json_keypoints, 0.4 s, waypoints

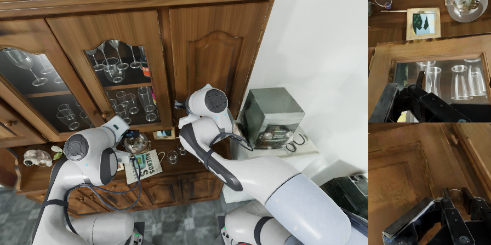R 460 -56 530, 69 24 -68, -8 96 26, 22. L 371 225 472, 71 -6 -71, 9 100 0, 88. Camera -121 -36 1069, 66 -2 -75, -6 -100 -3
{"right": {"points": [377.0, -85.1, 611.8, 461.6, -76.5, 524.6, 458.4, -35.8, 535.7]}, "left": {"points": [286.2, 232.6, 556.5, 375.6, 279.2, 472.0, 366.0, 171.7, 471.6]}}

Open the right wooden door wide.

{"right": {"points": [340.9, -106.4, 611.6, 421.4, -76.2, 527.3, 417.3, -57.0, 532.6]}, "left": {"points": [286.5, 232.6, 556.6, 375.9, 279.1, 472.1, 366.3, 171.7, 471.6]}}
